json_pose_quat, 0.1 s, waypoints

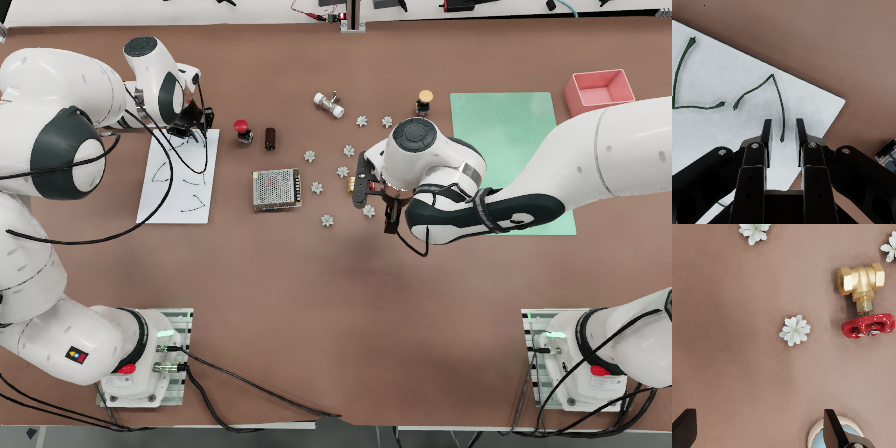R 299 -84 106, 1 2 -100, 99 -16 1, 88. L 561 444 35, 0 0 -100, 41 -91 0, 23. Camera -53 25 1032, 33 3 -94, 0 -100 -3
{"right": {"position": [0.299, -0.084, 0.106], "rotation": [0.004, -0.762, -0.648, -0.010], "gripper": 0.088}, "left": {"position": [0.561, 0.444, 0.035], "rotation": [0.000, 0.978, 0.208, -0.002], "gripper": 0.023}}

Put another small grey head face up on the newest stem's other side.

{"right": {"position": [0.310, 0.016, 0.096], "rotation": [0.001, -0.773, -0.634, 0.001]}, "left": {"position": [0.561, 0.445, 0.035], "rotation": [-0.001, 0.978, 0.207, -0.001], "gripper": 0.022}}
